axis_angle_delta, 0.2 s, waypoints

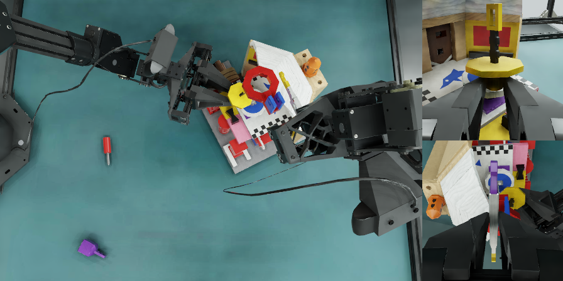R -26 -133 295, 22 10 -97, -40 92 1, 8. L 66 -41 134, -30 -95 1, -95 30 5, 13. Camera -158 14 784, 21 -3 -98, 0 -100 3

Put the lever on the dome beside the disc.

right position: -0.3 0.7 -1.1; rotation: -0.11 -0.25 0.96 4.1; gripper: 0.0
left position: -0.5 -2.2 0.6; rotation: -0.97 0.14 -0.22 2.2; gripper: 0.0
